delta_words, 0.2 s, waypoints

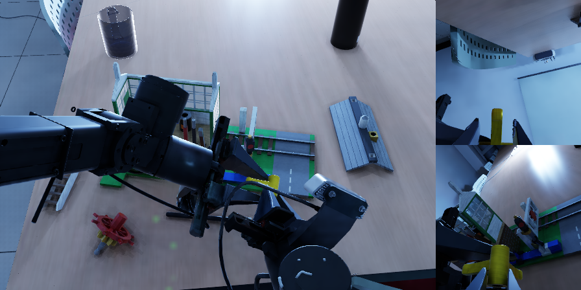R 71 457 350, -13 11 99, 78 63 3, 14. L 60 471 374, 90 43 -7, 20 -29 94, 26. Camera 601, 0 72 70, 100 0 0

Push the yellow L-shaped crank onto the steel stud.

R close 14 L left 8 up 4 away 1 tipaway 0 open 1
